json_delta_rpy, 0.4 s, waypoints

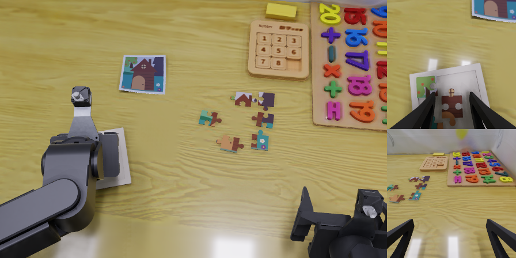R 387 -223 78, 93 1 -36, 0 -100 -3, 99. L 464 171 24, 55 7 -83, 12 -99 0, 46. Camera 108 -27 760, 49 4 -87, 8 -100 0

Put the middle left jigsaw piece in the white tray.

{"right": {"position": {"x": 0.3, "y": 0.1, "z": 0.2}, "grip": 1.00}, "left": {"position": {"x": 66.6, "y": -149.1, "z": 26.7}, "rotation": {"roll": 0.2, "pitch": -1.5, "yaw": -15.5}, "grip": 0.58}}
